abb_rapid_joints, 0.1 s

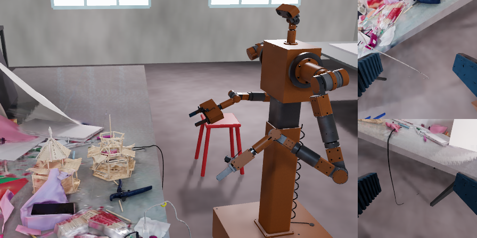R joints 68 -69 -85 -118 14 29 -9, 378 -386 80, 92 2 -38, 14 -95 28, 88. L joints -78 -71 116 -136 17 71 -1, 473 393 114, 81 0 -59, -32 -84 -44, 88. Torso joints 131. Base. Camera 976 1824 920, -21 -92 -34, -98 22 0
T_ROB_R: MoveAbsJ [68.0,-68.7,-84.8,-118.3,13.7,28.8,-8.7], vmax, fine, tool0;
T_ROB_R: g_MoveTo 88.0;
T_ROB_L: MoveAbsJ [-78.3,-70.9,116.2,-136.4,17.0,71.4,-0.8], vmax, fine, tool0;
T_ROB_L: g_MoveTo 88.0;
Set_torso [131.0];
Set_base [0.0,0.0,0.0];

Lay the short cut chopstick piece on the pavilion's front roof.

Set_base [10.2,2.1,-1.1];
